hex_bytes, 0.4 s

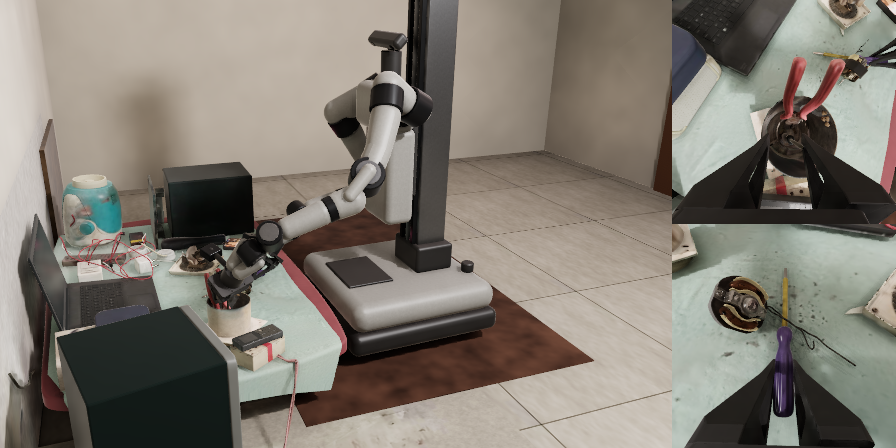R -262 847 1850, -54 72 -43, -62 1 79, 20. L -293 742 1490, -38 78 50, 68 -13 72, 39. Base. Camera 873, 0 34 94, 100 0 0

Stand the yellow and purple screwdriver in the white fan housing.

A2A88F69A8874B5740D9E95A88952977F8A477BA2E800800800
